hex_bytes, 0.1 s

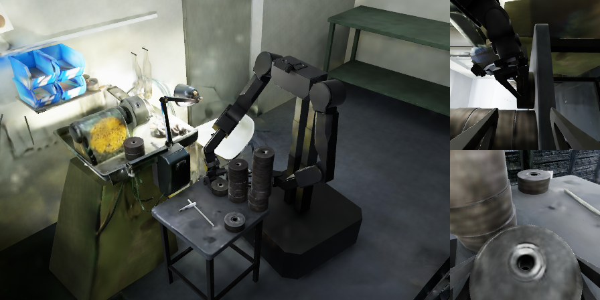R -22 1305 1572, 34 34 -88, -93 1 -36, 97. L 114 1309 1637, -100 0 -6, 0 100 0, 60. Camera 1332, 0 56 83, 100 0 0

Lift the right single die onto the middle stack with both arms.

7DD7A07A68227E47E83F380080080080080080066F
